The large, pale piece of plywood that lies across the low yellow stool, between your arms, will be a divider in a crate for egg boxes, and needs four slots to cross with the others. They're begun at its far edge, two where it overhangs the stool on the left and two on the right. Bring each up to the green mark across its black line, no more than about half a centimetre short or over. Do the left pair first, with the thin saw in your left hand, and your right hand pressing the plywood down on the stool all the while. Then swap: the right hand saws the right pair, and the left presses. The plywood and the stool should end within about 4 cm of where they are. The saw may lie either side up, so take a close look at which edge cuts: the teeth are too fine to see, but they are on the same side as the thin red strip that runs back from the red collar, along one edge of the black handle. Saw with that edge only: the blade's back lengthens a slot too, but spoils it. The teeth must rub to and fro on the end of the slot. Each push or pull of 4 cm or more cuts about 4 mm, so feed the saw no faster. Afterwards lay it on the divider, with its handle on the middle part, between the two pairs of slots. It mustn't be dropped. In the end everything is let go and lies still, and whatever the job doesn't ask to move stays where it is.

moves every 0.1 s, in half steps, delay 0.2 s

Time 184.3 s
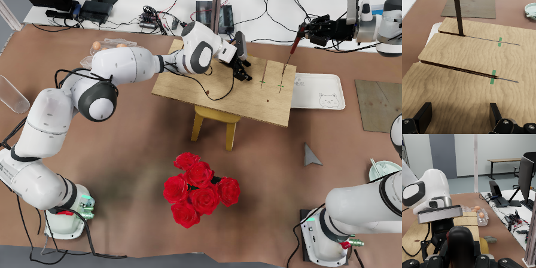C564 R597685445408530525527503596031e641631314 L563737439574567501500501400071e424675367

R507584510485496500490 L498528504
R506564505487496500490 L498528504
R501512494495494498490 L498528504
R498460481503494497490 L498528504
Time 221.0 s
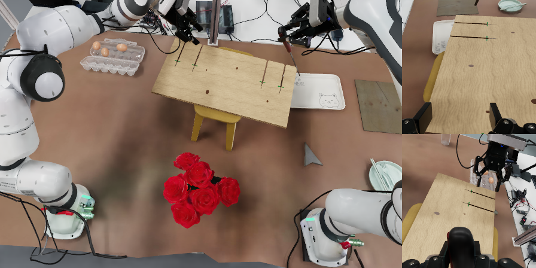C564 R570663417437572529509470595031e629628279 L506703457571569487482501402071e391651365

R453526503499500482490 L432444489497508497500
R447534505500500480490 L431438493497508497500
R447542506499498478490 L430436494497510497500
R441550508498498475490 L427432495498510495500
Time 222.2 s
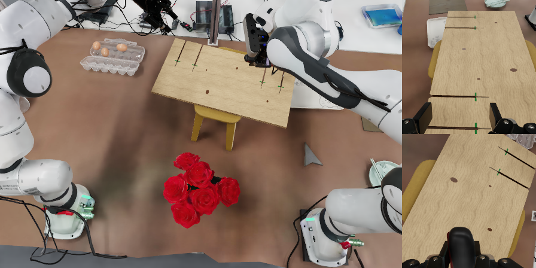C564 R550690414479594525484472595031e625628293 L482693461570569481474500404071e383648365

R427566497487494474490 L498468481
R421570495487492474490 L496472485
R419574494486492474490 L496480489
R419572494486492474490 L496490494
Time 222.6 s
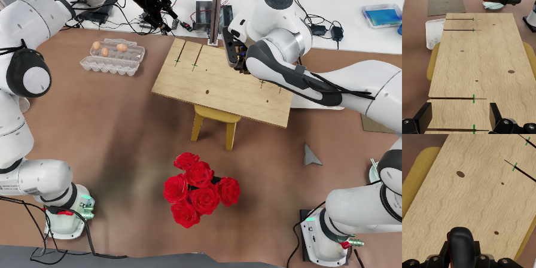C564 R543700414495597523476477594031e624631307 L483691459570568480473500404071e383648364

R417576493484492473490
R416580490482492472490 L500508500
R419578489482494472490 L502510501
R423586491484494473490 L503510499
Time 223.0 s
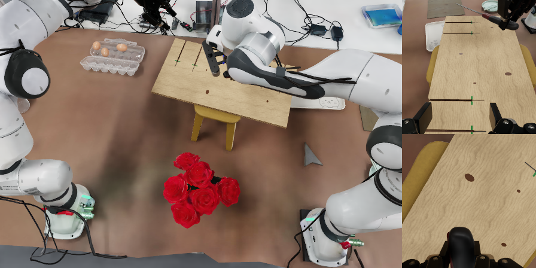C564 R535710413510598518468486594031e620637323 L482688458570568480473500404071e383647363

R430590490487496476490 L504508500
R439584490487496481490 L504506500
R453576487491498487490 L504502502
R466564489494500493490 L503500503
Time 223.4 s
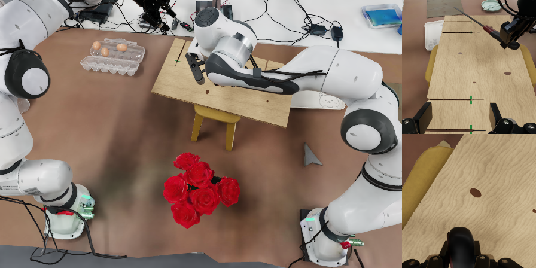C564 R528722413522597513464496593031e611647335 L482689458570568480472500404071e383647363

R475552487496500494490 L502500505
R481542485 L500500504
R479532484 L502500505
R478530481 L502500505
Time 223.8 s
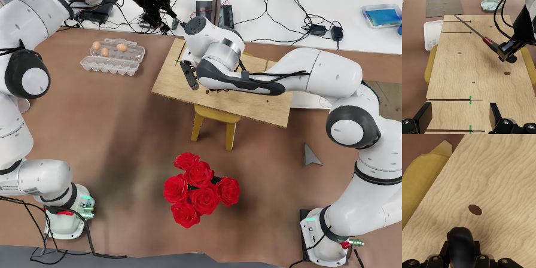C564 R526730414525596510463500593031e607653339 L482690458570568479472500404071e383647363

R478530481 L503500503
R477532483
R479534484
R477532483
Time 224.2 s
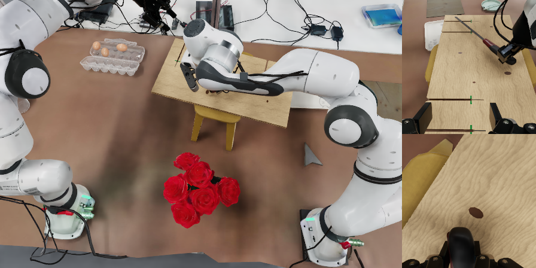C564 R526732413526596509463501593031e606654340 L482689458570568480473500404071e383647363

R477532483
R478530481
R480526482
R481524480
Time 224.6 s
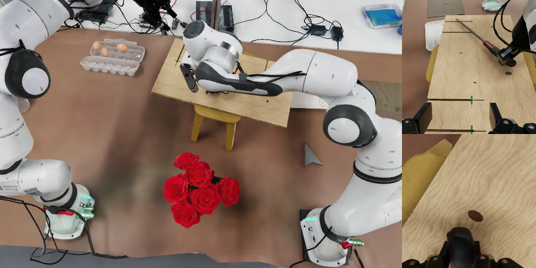C564 R526734414526596509464501593031e606654341 L482690458570568480473500404071e383647363

R481522480
R481520480
R481520480
R481520480
R484518482
